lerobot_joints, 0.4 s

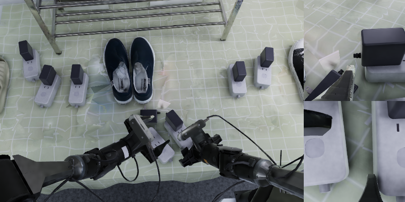R joints 48 74 -18 -42 12 58, 180 -140 29, 40 25 -88, 51 -86 -1, 51. L joints -55 96 -29 2 -39 3, 222 -38 87, 47 -76 -45, -86 -50 -7, 84. Camera -3 -6 854, 39 -2 -92, -7 -100 0
{"right_j1.pos": 48.2, "right_j2.pos": 73.7, "right_j3.pos": -17.7, "right_j4.pos": -41.6, "right_j5.pos": 11.9, "right_j6.pos": 57.9, "right_grip.pos": 50, "left_j1.pos": -55.2, "left_j2.pos": 96.1, "left_j3.pos": -28.5, "left_j4.pos": 2.4, "left_j5.pos": -38.8, "left_j6.pos": 2.8, "left_grip.pos": 83}

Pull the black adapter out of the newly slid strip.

{"right_j1.pos": 48.3, "right_j2.pos": 73.7, "right_j3.pos": -17.7, "right_j4.pos": -41.7, "right_j5.pos": 12.0, "right_j6.pos": 57.9, "right_grip.pos": 48, "left_j1.pos": -55.2, "left_j2.pos": 104.6, "left_j3.pos": -33.9, "left_j4.pos": 1.5, "left_j5.pos": -45.8, "left_j6.pos": -1.4, "left_grip.pos": 83}
